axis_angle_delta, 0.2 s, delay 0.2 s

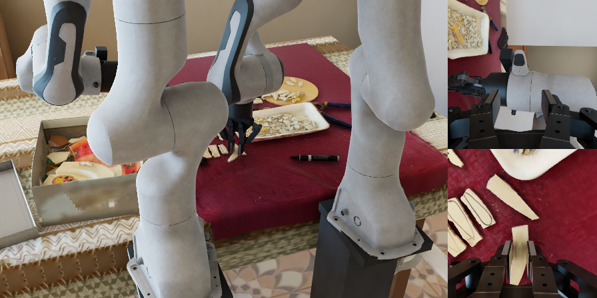R 317 -29 45, 2 2 -100, -60 -80 -3, 15. L 366 146 255, 0 -98 -17, 0 -17 98, 42. Camera -778 377 807, 79 -27 -55, -32 -95 0

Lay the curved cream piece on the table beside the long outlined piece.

right position: 0.2 1.0 -2.0; rotation: -0.29 0.26 -0.92 4.5; gripper: 0.0
left position: 0.0 0.0 0.0; rotation: -0.74 0.50 -0.44 0.1
